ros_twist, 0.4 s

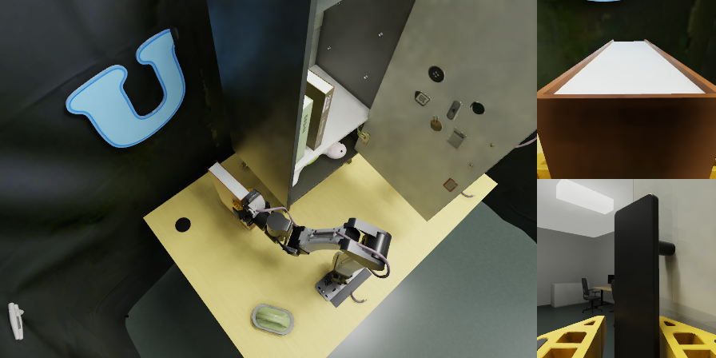R -39 -55 520, -64 61 47, 69 72 1, 29. L 383 446 217, 100 8 -1, 8 -100 3, 42. Camera -37 668 1264, 35 -29 -89, -64 -77 0

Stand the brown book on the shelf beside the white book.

right_twist: {linear: {x: 0.000, y: 0.000, z: 0.000}, angular: {x: 0.00, y: 0.00, z: 0.00}}
right_gripper: {position: 0.029}
left_twist: {linear: {x: -0.102, y: -0.012, z: 0.153}, angular: {x: -0.01, y: 0.00, z: 0.25}}
left_gripper: {position: 0.000}
